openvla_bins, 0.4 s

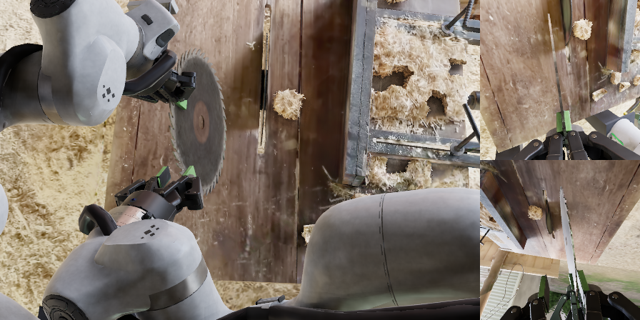R -99 24 911, 26 -44 86, -95 4 31, 41. L -104 -101 984, 34 28 90, 94 -4 -34, 4. Camera 1215, 0 -28 -96

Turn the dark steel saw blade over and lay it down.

128 128 128 128 128 128 116 135 138 122 127 125 129 0
